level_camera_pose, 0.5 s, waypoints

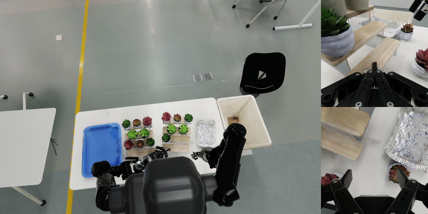R 248 1233 229, -14 92 36, 94 0 35, 83. L 41 1288 246, 78 41 47, 52 0 -85, 0. Camera 1356, -1 91 41, 100 1 0
R562808307486592536594500535083 L510822311578541547552500415000

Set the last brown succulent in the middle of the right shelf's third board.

R578816303487588546596500526084 L510822312577542548552500415000
